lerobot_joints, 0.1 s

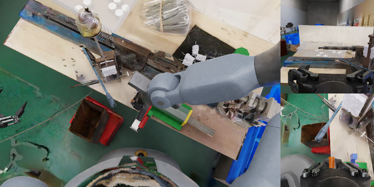R joints -139 -68 77 115 110 -24 20, 334 36 129, 9 34 -94, 91 -42 -6, 15. L joints 92 -78 -89 -101 -21 6 74, 304 457 229, 90 -36 -24, -37 -93 0, 103. Camera 116 -6 1044, 27 2 -96, 7 -100 0
{"right_j1.pos": -139.1, "right_j2.pos": -68.5, "right_j3.pos": 76.7, "right_j4.pos": 114.7, "right_j5.pos": 109.9, "right_j6.pos": -23.7, "right_j7.pos": 20.3, "right_grip.pos": 15, "left_j1.pos": 91.5, "left_j2.pos": -78.0, "left_j3.pos": -89.1, "left_j4.pos": -101.1, "left_j5.pos": -20.8, "left_j6.pos": 5.9, "left_j7.pos": 73.9, "left_grip.pos": 100}

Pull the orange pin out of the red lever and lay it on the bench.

{"right_j1.pos": -131.8, "right_j2.pos": -62.6, "right_j3.pos": 76.1, "right_j4.pos": 115.5, "right_j5.pos": 106.2, "right_j6.pos": -25.2, "right_j7.pos": 7.3, "right_grip.pos": 0, "left_j1.pos": 91.5, "left_j2.pos": -78.0, "left_j3.pos": -89.1, "left_j4.pos": -101.1, "left_j5.pos": -20.8, "left_j6.pos": 5.9, "left_j7.pos": 73.9, "left_grip.pos": 100}
